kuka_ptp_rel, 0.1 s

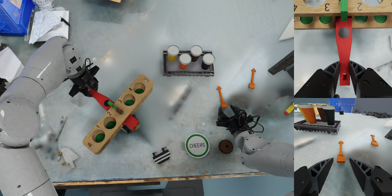R joints 29 -22 -92 -112 95 -33 -24, 414 -355 25, 83 7 -55, 9 -100 0, 47. L joints -21 -67 59 -60 -48 -30 -65, 489 209 105, -17 -19 -97, -76 65 0, 24. Camera 120 6 1026, 34 -2 -94, -5 -100 0

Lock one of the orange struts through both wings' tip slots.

R: PTP_REL {A1 -0.83, A2 -0.22, A3 0.82, A4 0.48, A5 0.26, A6 -0.03, A7 0.17}
R: GRIP(46.3)
L: GRIP(0.0)
